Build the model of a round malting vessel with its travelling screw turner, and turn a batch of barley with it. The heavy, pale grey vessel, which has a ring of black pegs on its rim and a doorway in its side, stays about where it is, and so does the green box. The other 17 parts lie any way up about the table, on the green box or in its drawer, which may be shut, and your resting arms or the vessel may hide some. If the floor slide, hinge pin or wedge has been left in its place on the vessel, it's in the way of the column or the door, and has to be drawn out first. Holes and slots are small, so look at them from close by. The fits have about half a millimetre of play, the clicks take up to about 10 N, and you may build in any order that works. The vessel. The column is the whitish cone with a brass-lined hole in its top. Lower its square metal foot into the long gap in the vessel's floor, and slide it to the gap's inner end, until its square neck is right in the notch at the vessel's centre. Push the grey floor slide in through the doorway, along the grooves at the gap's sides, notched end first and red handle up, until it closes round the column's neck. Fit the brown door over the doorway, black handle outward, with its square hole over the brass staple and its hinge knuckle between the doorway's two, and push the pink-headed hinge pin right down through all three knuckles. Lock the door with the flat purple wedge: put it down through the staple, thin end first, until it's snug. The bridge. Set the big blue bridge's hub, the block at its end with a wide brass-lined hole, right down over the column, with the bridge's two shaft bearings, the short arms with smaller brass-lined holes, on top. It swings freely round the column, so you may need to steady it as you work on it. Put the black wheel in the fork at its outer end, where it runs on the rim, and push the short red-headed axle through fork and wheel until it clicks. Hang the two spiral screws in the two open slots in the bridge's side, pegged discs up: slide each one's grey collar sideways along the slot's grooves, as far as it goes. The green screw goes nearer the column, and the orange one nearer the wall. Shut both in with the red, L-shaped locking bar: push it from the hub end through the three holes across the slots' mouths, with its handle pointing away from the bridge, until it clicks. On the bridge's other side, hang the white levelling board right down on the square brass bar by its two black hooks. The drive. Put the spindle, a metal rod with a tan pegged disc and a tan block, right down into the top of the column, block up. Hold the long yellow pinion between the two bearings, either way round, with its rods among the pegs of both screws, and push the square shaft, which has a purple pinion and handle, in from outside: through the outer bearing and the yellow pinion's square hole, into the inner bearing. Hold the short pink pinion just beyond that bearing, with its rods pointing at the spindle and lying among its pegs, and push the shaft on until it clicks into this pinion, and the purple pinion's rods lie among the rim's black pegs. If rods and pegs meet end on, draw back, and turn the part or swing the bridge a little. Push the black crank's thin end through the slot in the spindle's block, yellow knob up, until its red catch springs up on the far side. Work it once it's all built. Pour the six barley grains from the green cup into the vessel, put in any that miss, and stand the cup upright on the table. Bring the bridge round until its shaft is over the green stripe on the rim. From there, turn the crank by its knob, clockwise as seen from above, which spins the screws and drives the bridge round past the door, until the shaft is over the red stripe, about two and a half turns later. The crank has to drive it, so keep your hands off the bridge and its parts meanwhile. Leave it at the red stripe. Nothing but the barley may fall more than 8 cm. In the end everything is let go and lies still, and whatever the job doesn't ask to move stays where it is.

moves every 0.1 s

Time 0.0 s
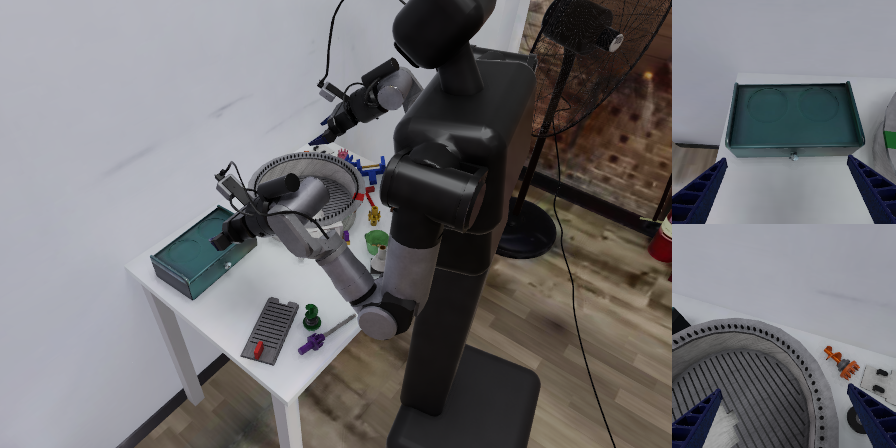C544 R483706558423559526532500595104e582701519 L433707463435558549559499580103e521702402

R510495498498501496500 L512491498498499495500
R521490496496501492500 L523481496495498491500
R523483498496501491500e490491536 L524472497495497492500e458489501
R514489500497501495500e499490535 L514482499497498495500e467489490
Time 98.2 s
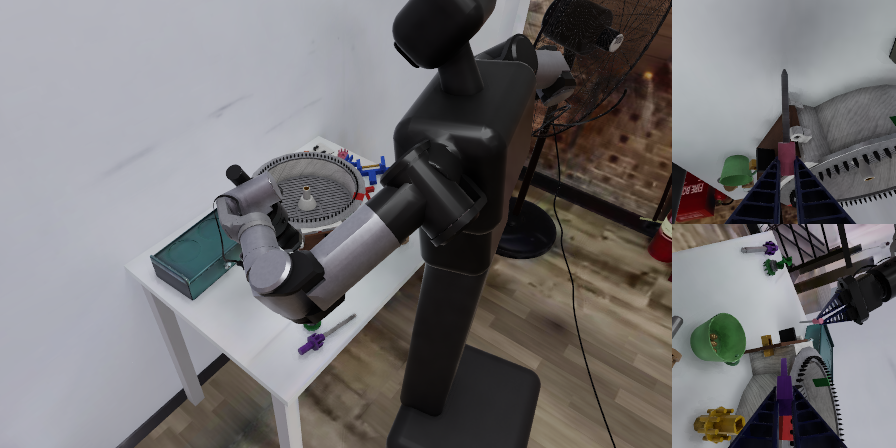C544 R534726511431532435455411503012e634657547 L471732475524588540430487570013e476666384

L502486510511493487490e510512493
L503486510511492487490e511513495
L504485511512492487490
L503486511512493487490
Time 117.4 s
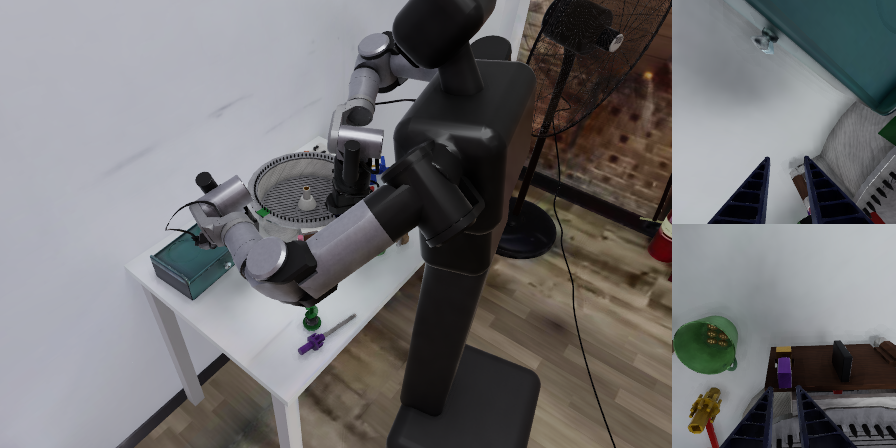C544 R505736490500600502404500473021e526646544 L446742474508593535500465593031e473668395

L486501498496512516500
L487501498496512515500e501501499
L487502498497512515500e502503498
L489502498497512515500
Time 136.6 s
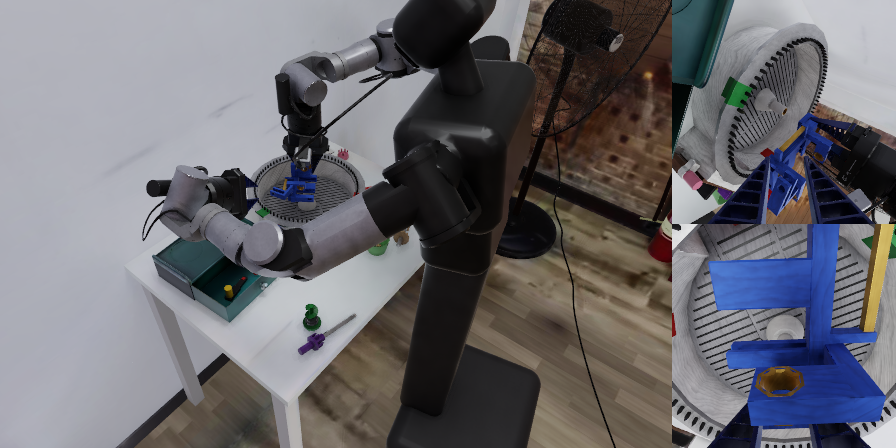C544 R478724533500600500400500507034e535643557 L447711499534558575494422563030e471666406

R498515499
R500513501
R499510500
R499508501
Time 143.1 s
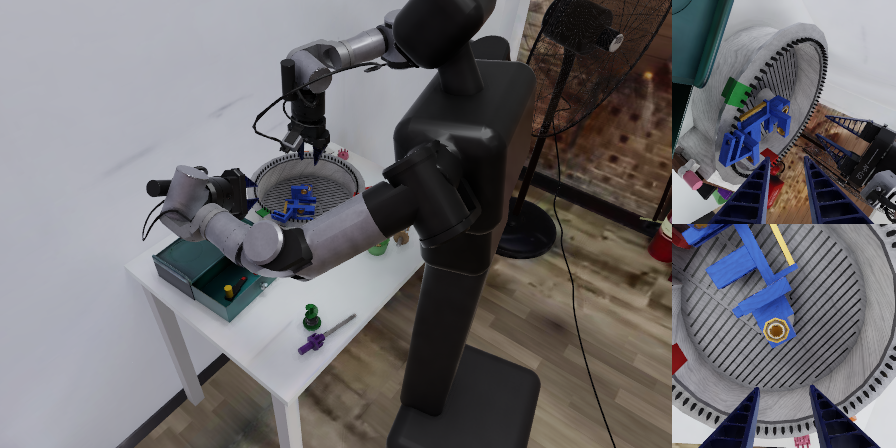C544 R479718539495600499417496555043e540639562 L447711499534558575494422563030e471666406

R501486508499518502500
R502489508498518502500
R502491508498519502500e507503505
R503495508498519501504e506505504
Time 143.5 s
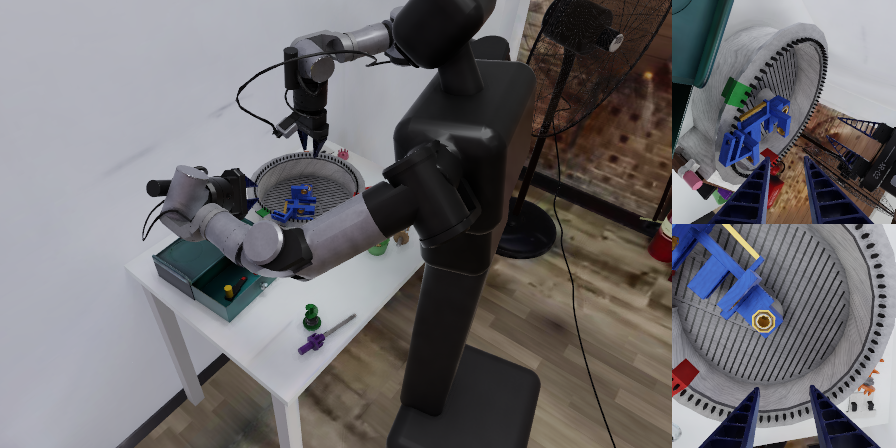C544 R480714543492600498436496576043e543638564 L447711499534558575494422563030e471666406

R503497507498518501500
R503496508499519501500
R503496508499519501500
R503496508498518501500
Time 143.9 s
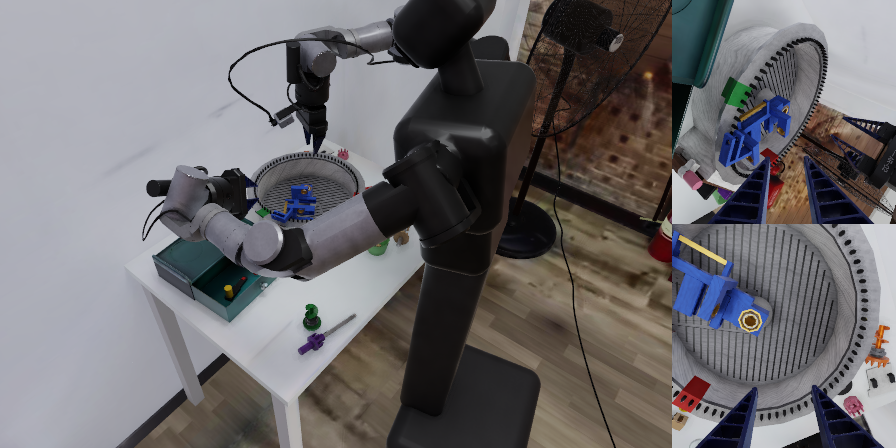C544 R481712546490599499460497592046e546638566 L447711499534558575494422563030e471666406

R503497508498518501500
R503498508498519501500
R503499507498519501500
R503499508498519500500
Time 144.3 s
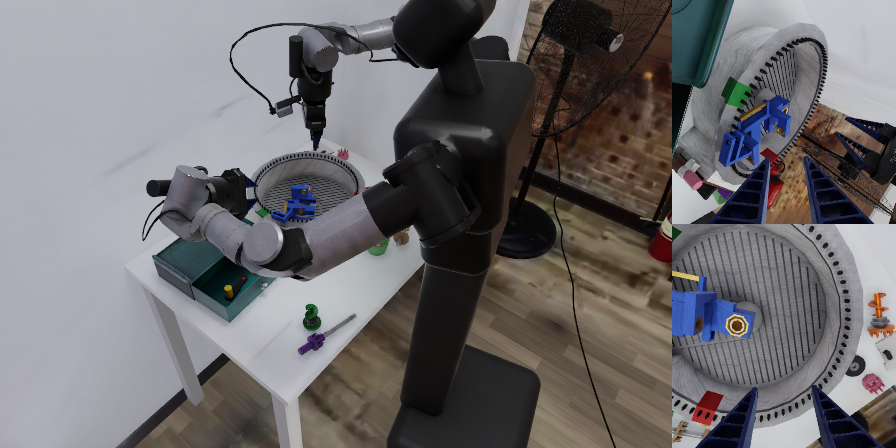C544 R482711550488599500488499599046e548637567 L447711499534558575494422563030e471666406

R503499507498518500500
R503499509498519501500
R503499509498519501500
R503500508498519501505
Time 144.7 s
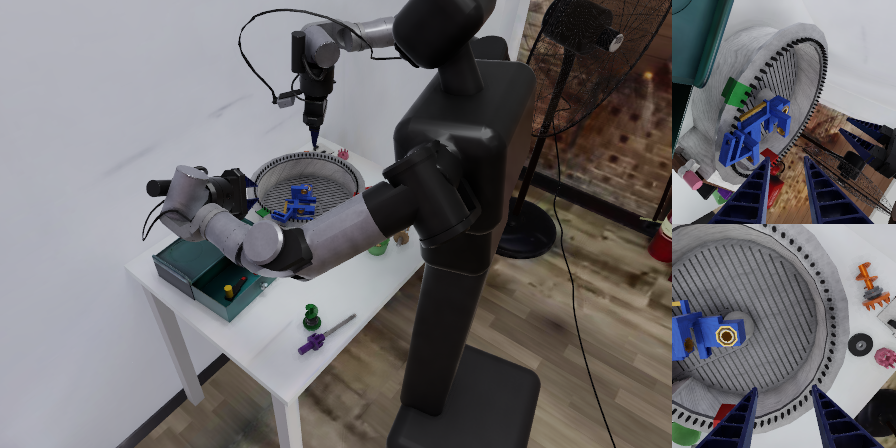C544 R484711553487599501516501599047e550637569 L447711499534558575494422563030e471666406

R502500507498519500505
R503500508498519500500
R503501508498519500500
R503502509498519500500
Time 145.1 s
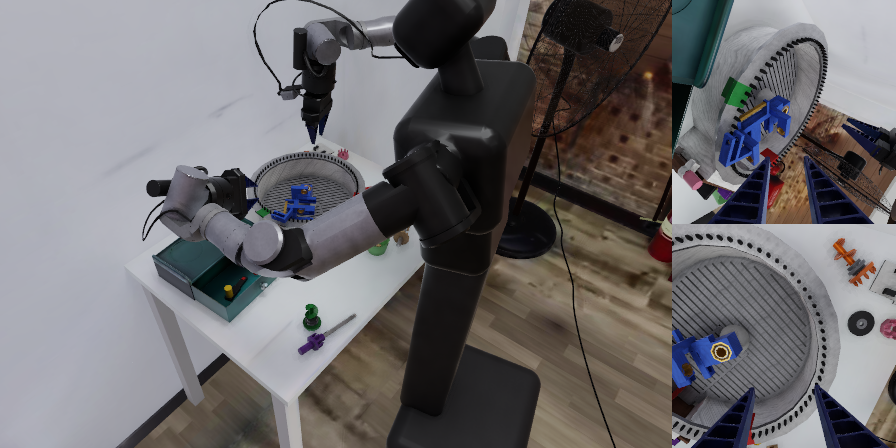C544 R485711556488599502540504591050e552637569 L447711499534558575494422563030e471666406

R503502508498519501500
R503502508498519501500
R503502508498518500500e505507502
R503502508498519500500e504507501
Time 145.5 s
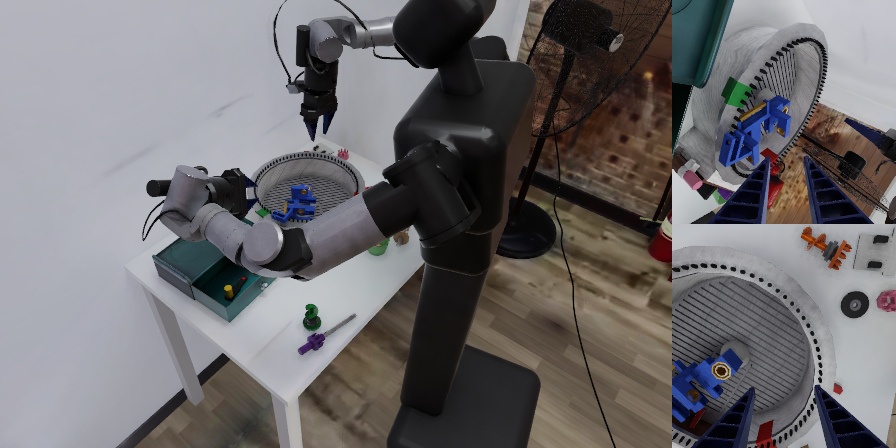C544 R486711560488599503567507574050e555638571 L447711499534558575494422563030e471666406

R503503507498519500500
R503503509499518500500
R502503510499519500500
R502504509498519500500
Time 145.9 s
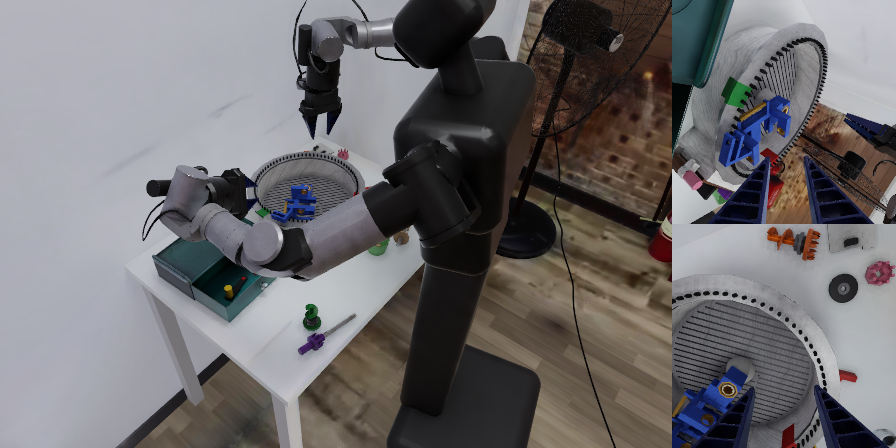C544 R487713563489599504585508552050e556639571 L447711499534558575494422563030e471666406

R503504509498519500500
R503504509499519500505
R503504509499519500505
R503504509498519500500
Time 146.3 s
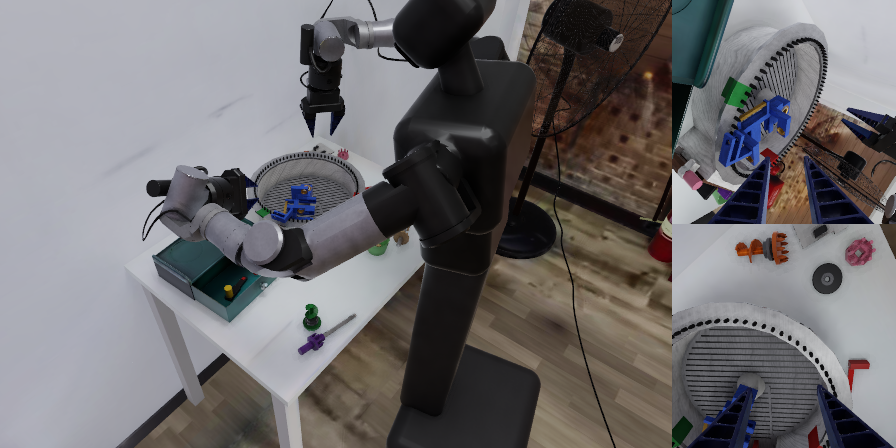C544 R488714566490599504595508528055e558640572 L447711499534558575494422563030e471666406

R503505510498519500500
R503505508498518500500e505508501
R502504507499515500500e504508500
R502504504499511500500
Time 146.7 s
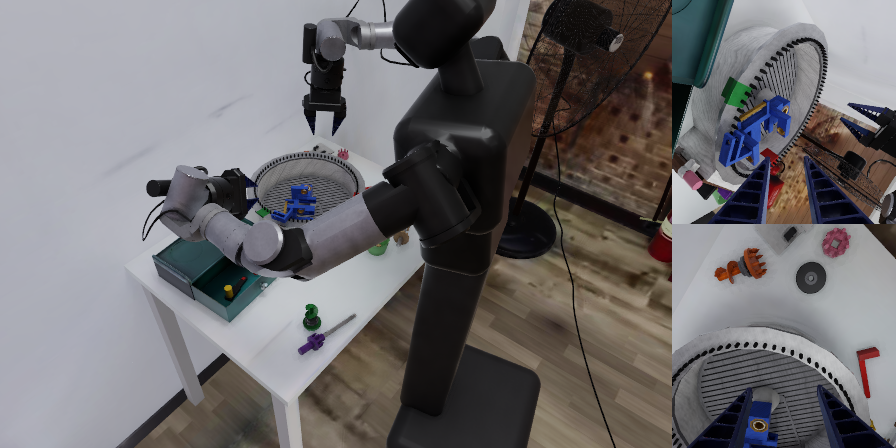C544 R489716570491600505600509501055e560642572 L447711499534558575494422563030e471666406

R502504503499510500500
R501505504499511500500
R501504506499510500500
R501503505500509500500
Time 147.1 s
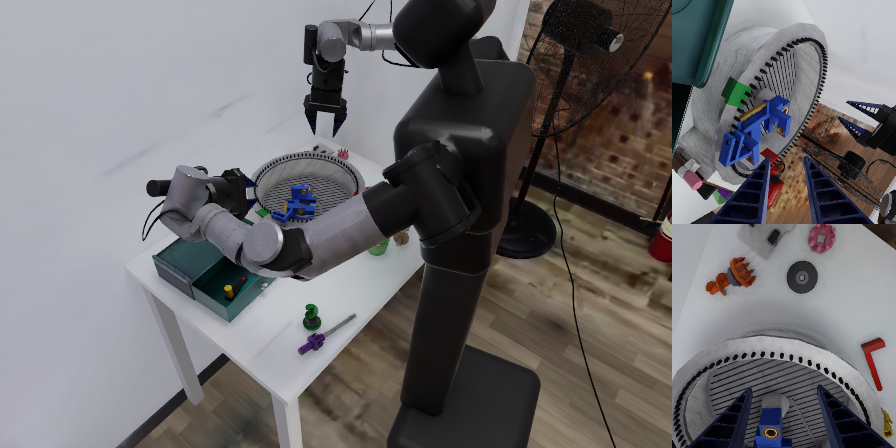C544 R490717571492600504599509487055e560643572 L447711499534558575494422563030e471666406

R501502503500505500500
hold
hold
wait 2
R501503504499508500500
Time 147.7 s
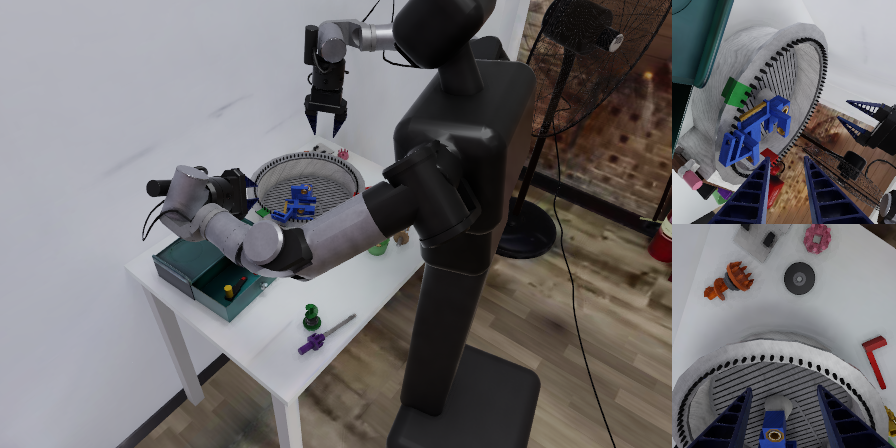C544 R490718572492600504598509481055e561643572 L447711499534558575494422563030e471666406

R502505507499517500500
R504507508499519500500
R503507508498518500500
R503508509498519499500
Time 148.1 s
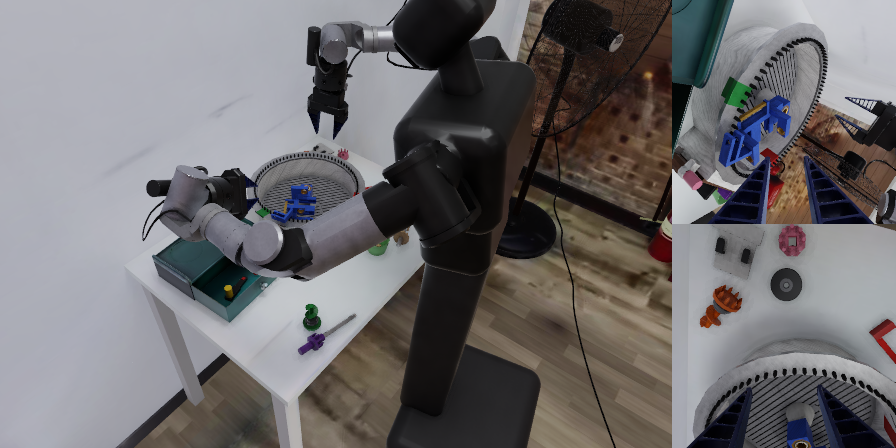C544 R492720575494600504589508454055e562644573 L447711499534558575494422563030e471666406

R503508508498519499500
R502509507499519499505
R502510507499519500505
R503511506498518500500
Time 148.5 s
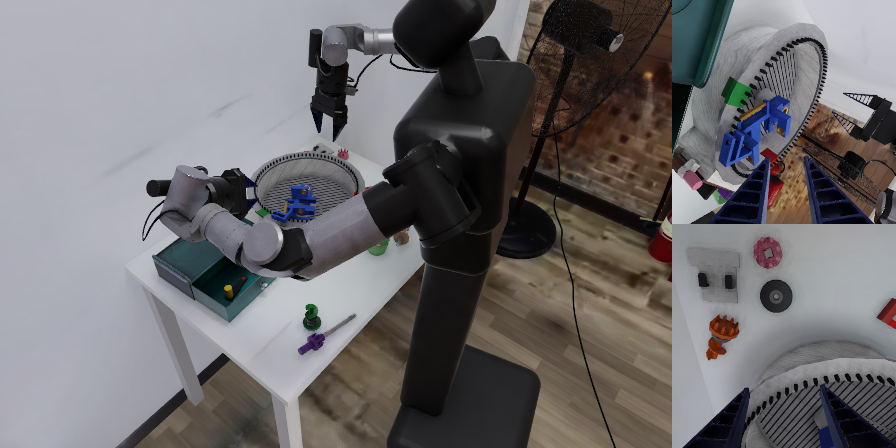C544 R493724578495600503572506431059e562646572 L447711499534558575494422563030e471666406

R504511508498519499500
R503510508499519499500
R502511506499518499500e501512497
R502513506499518500500e500513497
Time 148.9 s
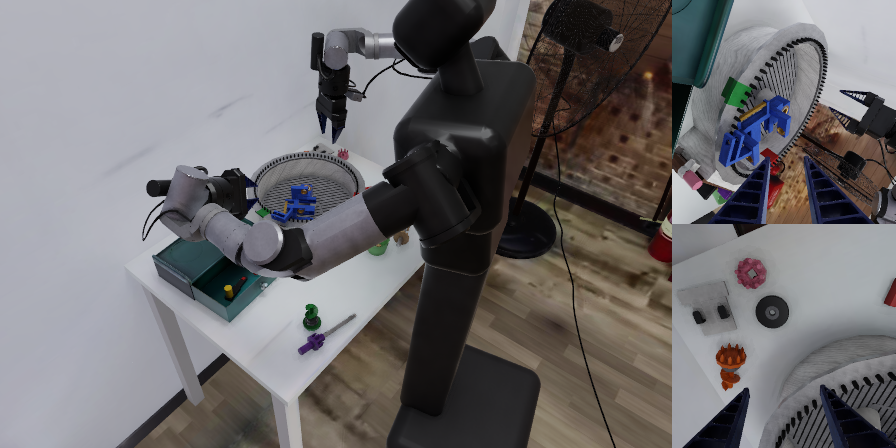C544 R494728582497600503549504413059e563649572 L447711499534558575494422563030e471666406

R503514506498519500500
R503517507498519499500
R502520507498519499500
R503523506499519499500
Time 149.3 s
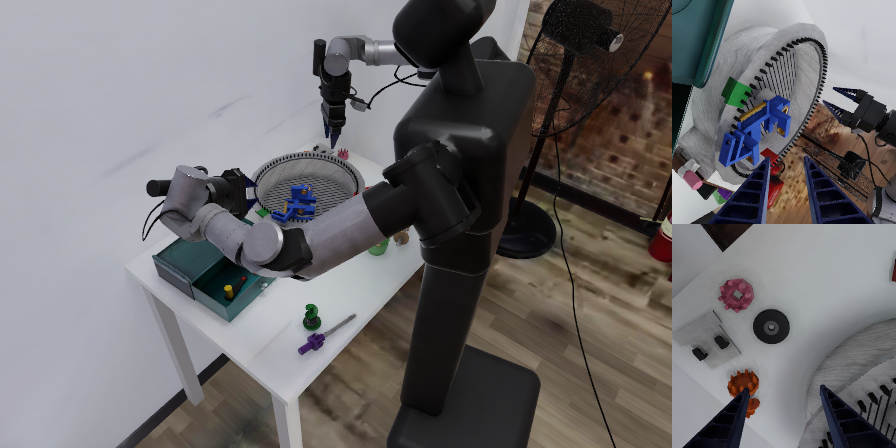C544 R495734585498600501526502403059e563652571 L447711499534558575494422563030e471666406

R503523507499519499500
R503522505499517499505
R504519505499514499505
R503516503499511499500
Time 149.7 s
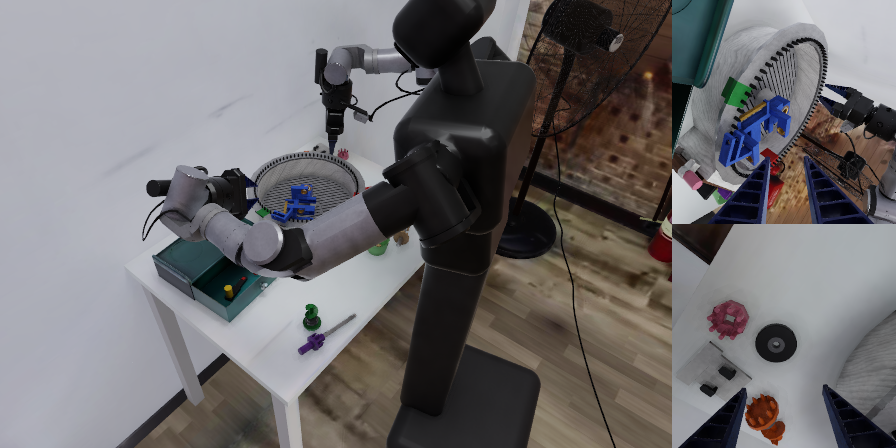C544 R496743588499600500499500400064e562656569 L447711499534558575494422563030e471666406

R502509502500506499500
R501507501500505500500
R501508501499506500500
R502509501499505499500
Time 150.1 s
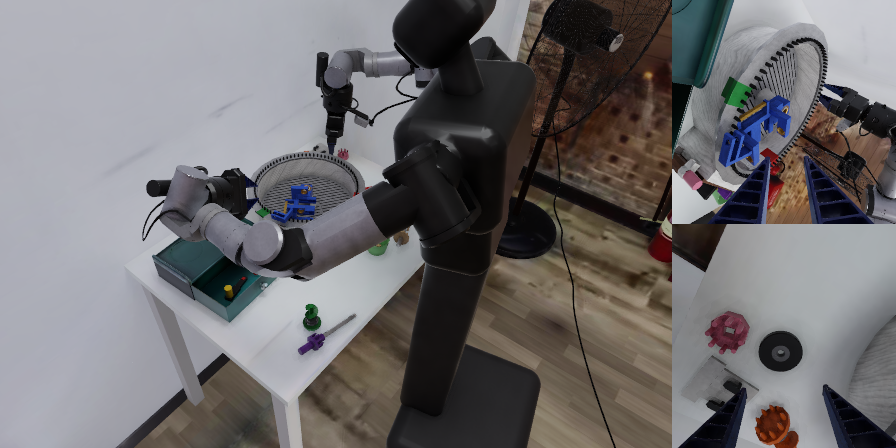C544 R497746589499600500490500401064e561658568 L447711499534558575494422563030e471666406

R500507500500505500500
R499506500500505500500
R501507500499504499500
R500506501499504500500
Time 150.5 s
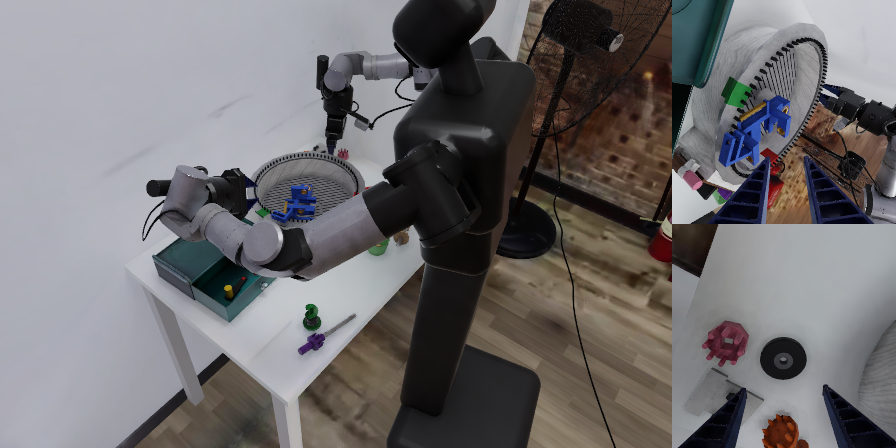C544 R497749590500600499483499401064e560659568 L447711499534558575494422563030e471666406

R499503500
R499502498
R500501498
R499501498
R499501498
R499501498
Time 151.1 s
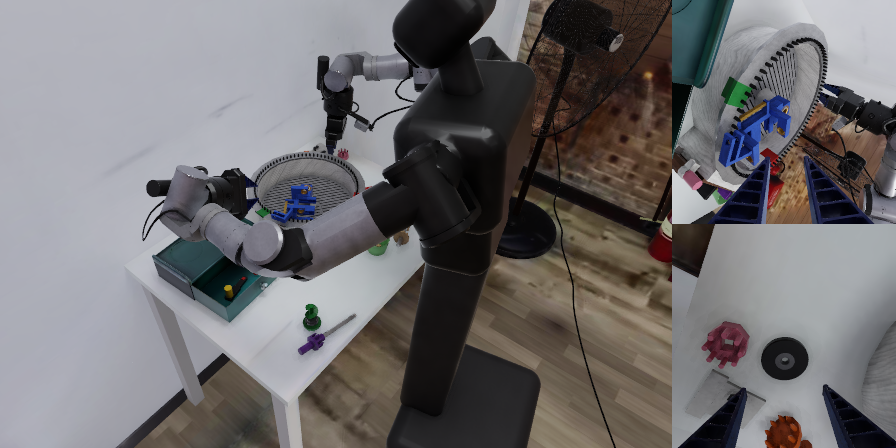C544 R497749590499600499482499402064e560659567 L447711499534558575494422563030e471666406

hold
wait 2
R500508499500501498500
R500515499
R500513500501500498500
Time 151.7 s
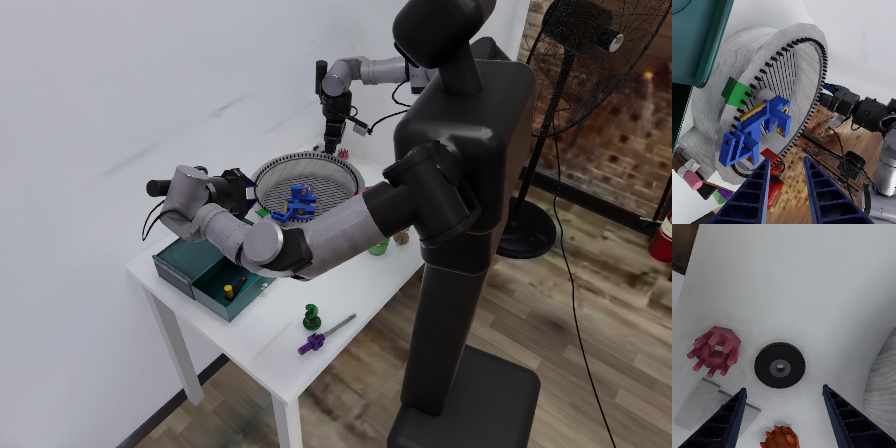C544 R497753589501600498481498402064e558661566 L447711499534558575494422563030e471666406

R501511502
R500509501
R501508501
R501507502
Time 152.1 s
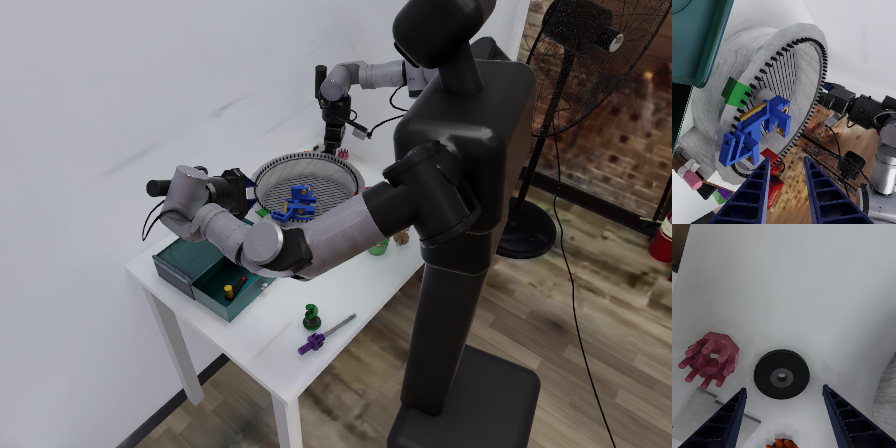C544 R497757589502600499481499402064e556662564 L447711499534558575494422563030e471666406

R502507501
R501506501
R501506501
R502506501
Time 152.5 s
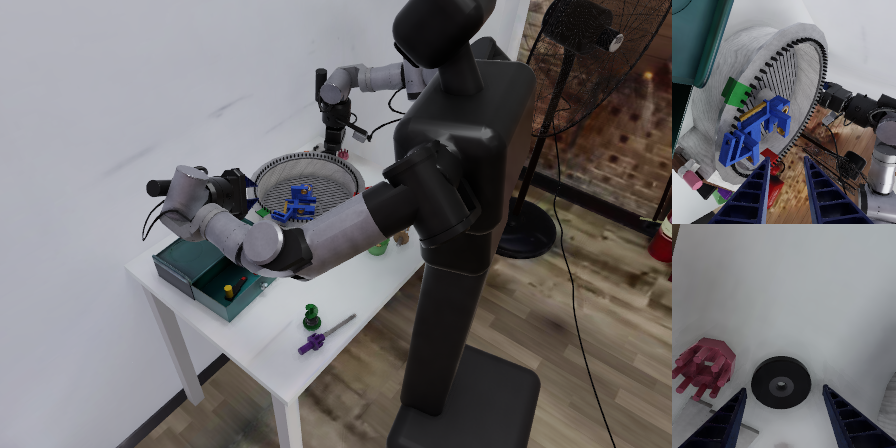C544 R497759589502600499480499402064e555663563 L447711499534558575494422563030e471666406

R501504501
R501502501
R501501501
R501500501501500499460
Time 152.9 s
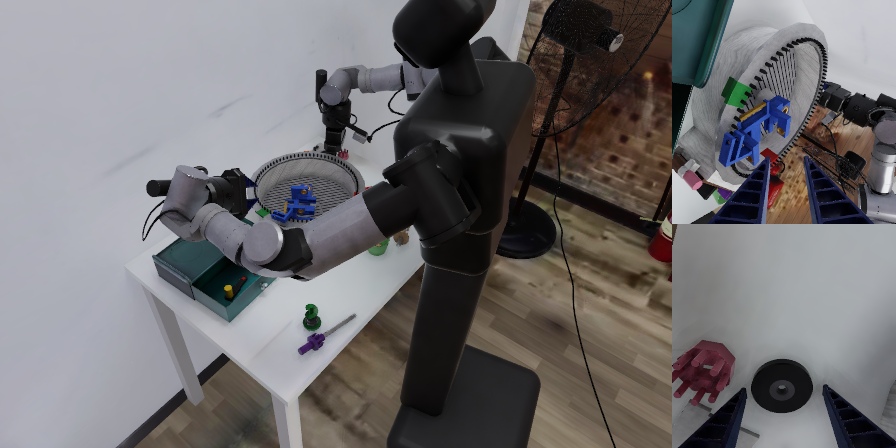C544 R497760589502600499480499402057e554664563 L447711499534558575494422563030e471666406

R501500501501500499460
R500500501500499499460
R500500500500499499460
R500500500500500500460
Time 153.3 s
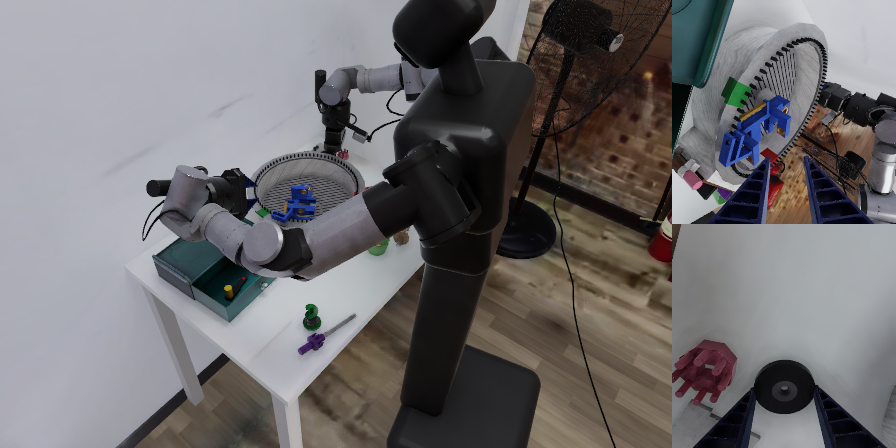C544 R497760590503600499481500402048e554664562 L447711499534558575494422563030e471666406

R501500500500500500460
R502500502
hold
hold
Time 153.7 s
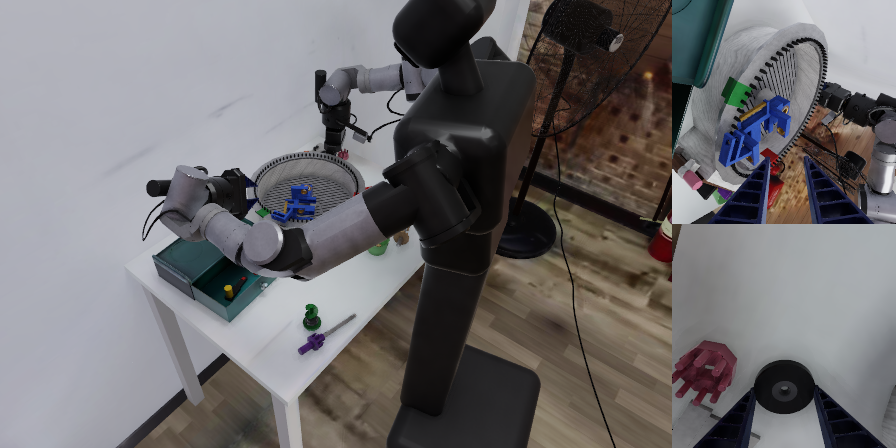C544 R497760590503600499481500402048e554663563 L447711499534558575494422563030e471666406

hold
hold
R500488500 L502499500497495494500
R500476500 L504499500494491488500
R499467500 L504500499494492489500
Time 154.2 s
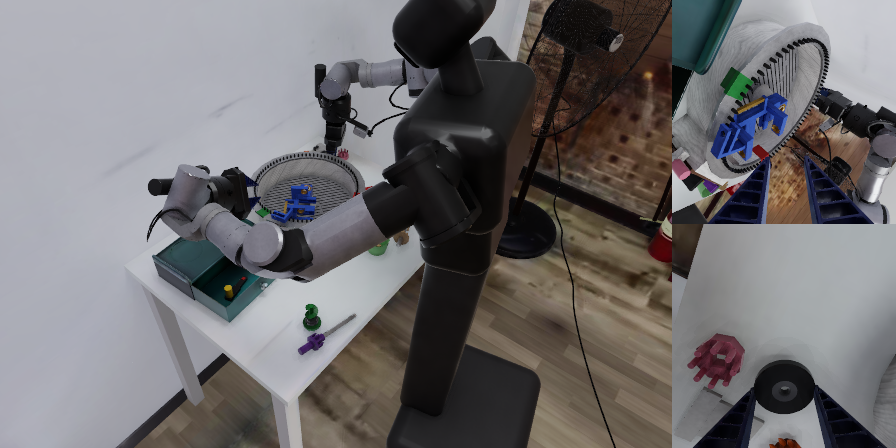C544 R498754590503600499480500402048e556661565 L448710499534558574481427566030e471666405

R498465499 L503501499495493491500
R497466499 L502500500496494491500
R497465499 L502500499496494491500
R498463500 L503500500495493491500
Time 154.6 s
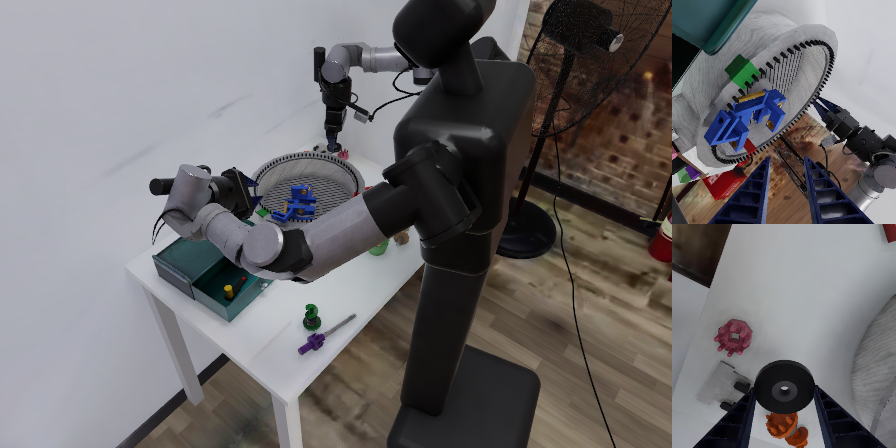C544 R498742589504600499481500402048e560655569 L449710499534558574467434568030e471666405

R497462501 L503501500495493491500
R497477500 L502501499497497495500
R494480491502498504490 L501501499497496494500
R493476482502496506490 L502500499496493491500
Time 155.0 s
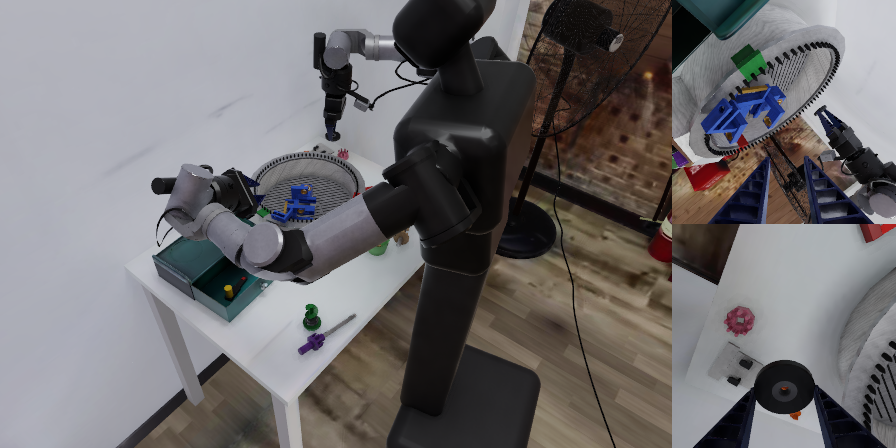C544 R497729587500600501482501402048e564650572 L450710499535559573453444568030e471666404

R492475482502495506490e514498505 L502500499496494492500
R491484476503494507490e515504503 L503500499496494492500
R488490470504493510490 L503500499495493490500
R489493470504492510490 L503501499495494491500
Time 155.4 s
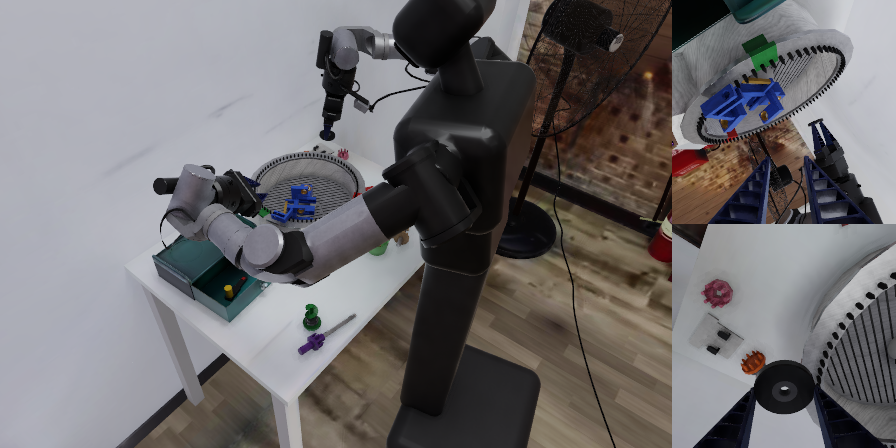C544 R492722577488599505490504401048e570650573 L451710499536559572439456566030e471666403

R489492471504493510490 L503501499495494491500
R488491468504493511490 L503499500495493490500
R489492470503492510490 L502499500496493492500
R489492470503492509490 L502500499496494492500
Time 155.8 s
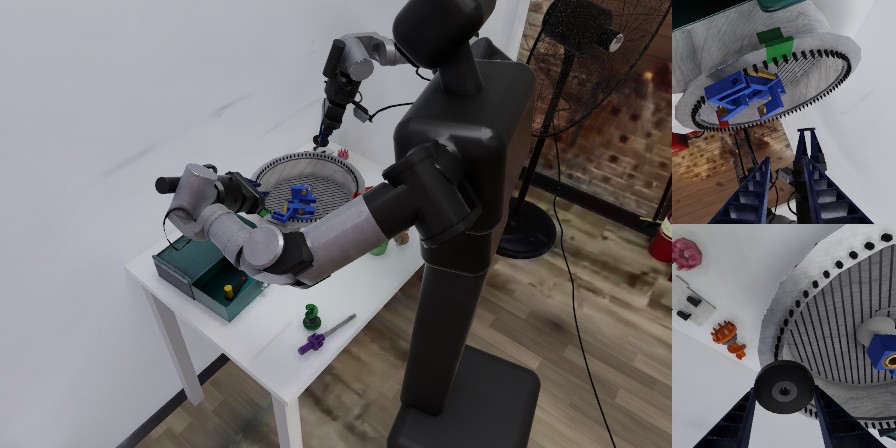C544 R488719567475596508498508400048e574651574 L452709499536559572429468562030e471666402

R488490469504493510490 L503501499495493490500
R489492469504493510490e503513496 L503501499495494491500
R490494467504492509490e502517495 L503500499496494491495
R488492466503492510490 L503500499495493490495e503504499
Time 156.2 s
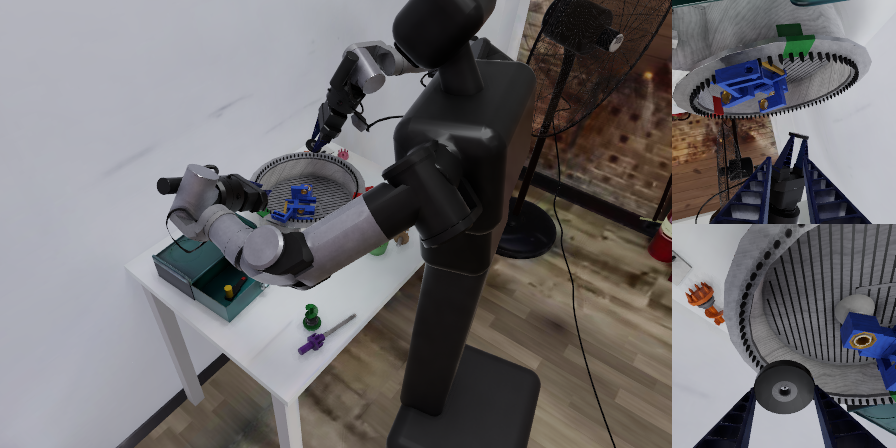C544 R481715554459590512507517402048e575656572 L453710499538559571418485556027e471666402

R489492468503493510490 L502501499495493492500
R490493468503493510490 L503499501496494491500
R489493465503492510490 L502499500496493490500
R490493467503493509490 L502500499496494491500
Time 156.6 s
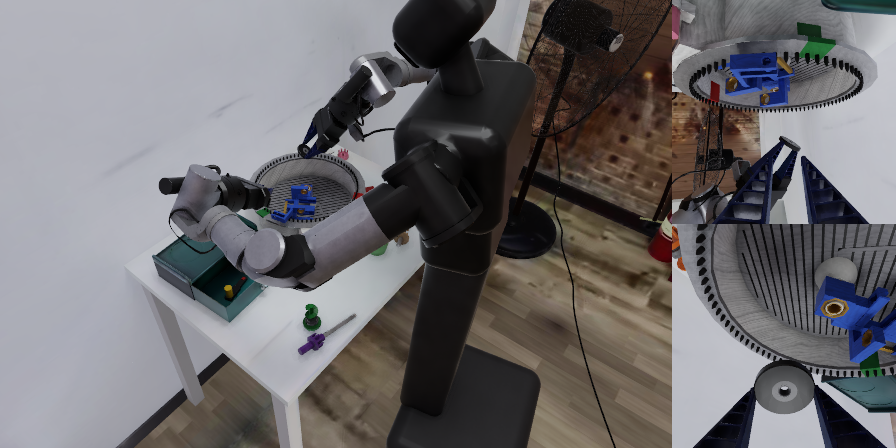C544 R476711542445582513514524404048e574661570 L454709499539558571412500548026e472667401

R490493467503493509490 L503500499496494492500
R490493466504492510490e495523487 L503500499495493491500
R491494468503493509490e496523486 L503500499495494491500
R491494468502493508490 L503501499495494491500
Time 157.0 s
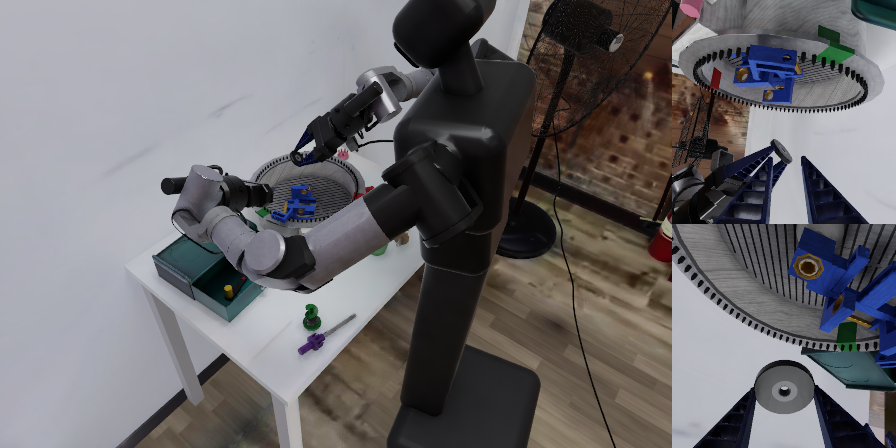C544 R472708531434574511519531407048e572668566 L455709499540558571409513540026e472667400

R489492467503493510490 L503500500495493491500
R490493467503493509490 L502500500496493491500
R491496466503492509490 L503500499496493491500
R489495466504492510490e498523481 L503501499495493490500
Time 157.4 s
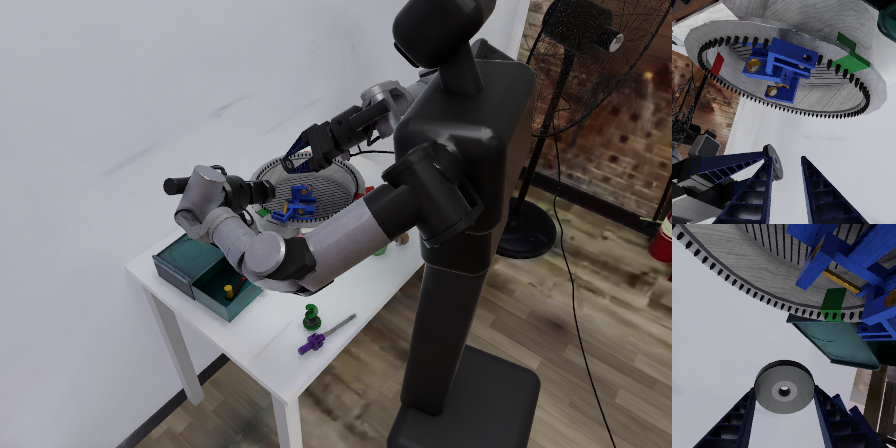C544 R466704517421561508523541412048e569675561 L457709499541557571409531527026e472667399

R492498468503493508490e499522481 L503500499496494491500
R496510482501497505490 L502500499497495493500
R499519493 L501501499497496495500
R501521497 L502501499497497496500
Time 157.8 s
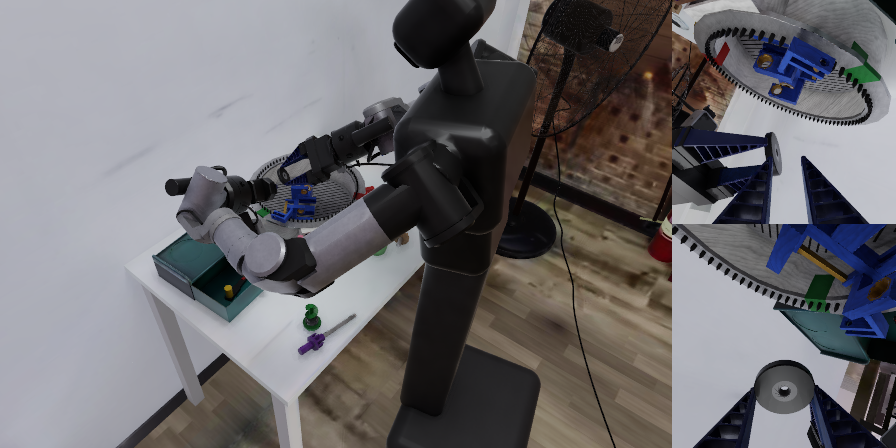C544 R464708510417556506524545414048e570681555 L458709499541557571411541519026e472667398

R500515497 L501500499498498497500
R500512497500499500490 L501500500499498497500
R500510497 L500501500499498497500
R501508498 L500501499498498498500
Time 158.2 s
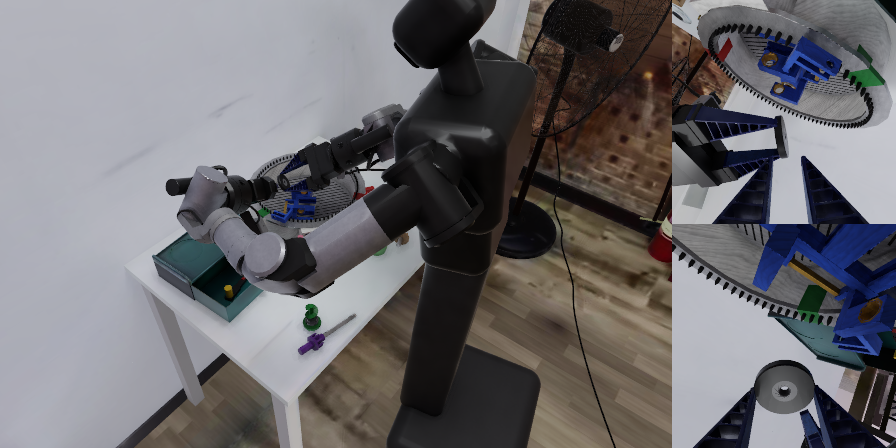C544 R463712510417556506525545414048e571682554 L458709499542556571412544517026e472667398

R501507498e507506495
R500506498e506506495 L500501499499499499500
R499504499 L500501499
L502501499497495493500
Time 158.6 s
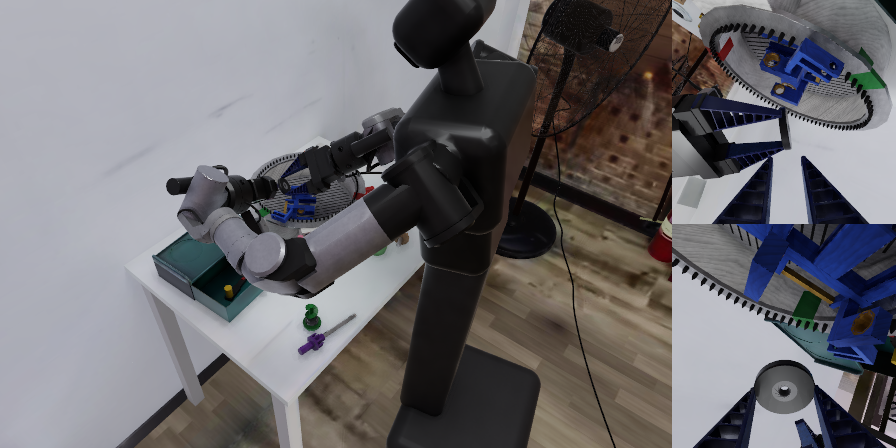C544 R463715509417556506525545414048e573684553 L458709499542557571412546515026e472667398

L504500500494491487500
L503500500496494492500
hold
hold
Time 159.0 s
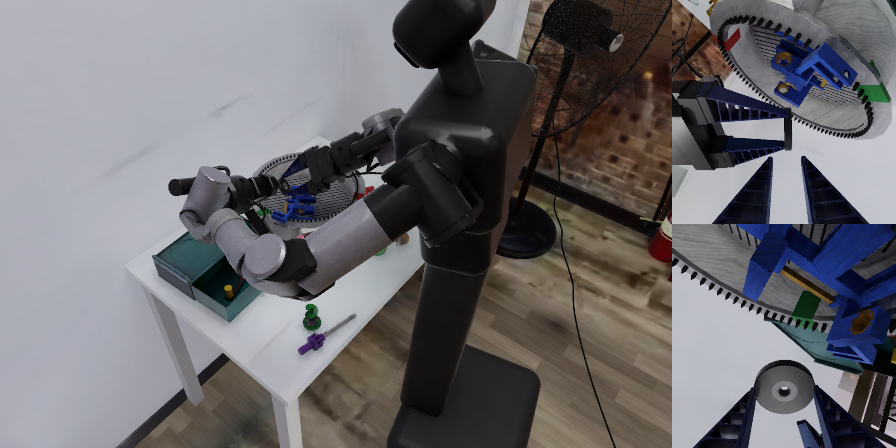C544 R463715509417556505525545414048e573684553 L459708499542556572417555505026e472666396

hold
hold
L503506505
L505509510
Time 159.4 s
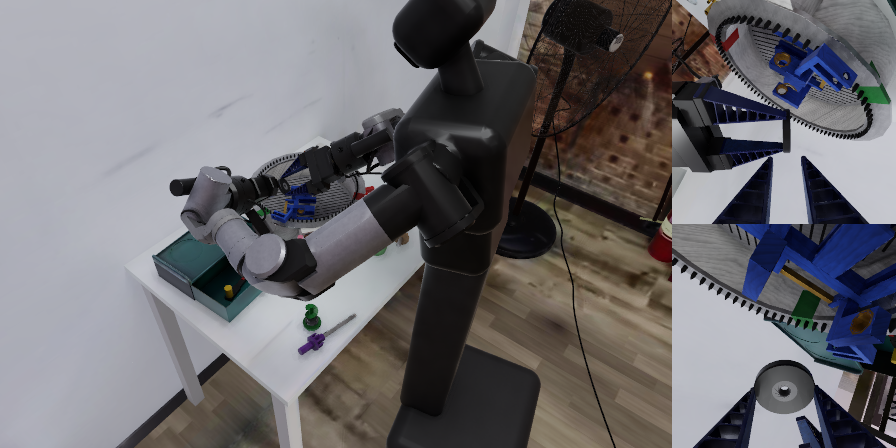C544 R463715509417556505525545414048e573684552 L460710501542556572417556505026e472667397

L506509510500501499500
L503506508
L503505508
L503505507
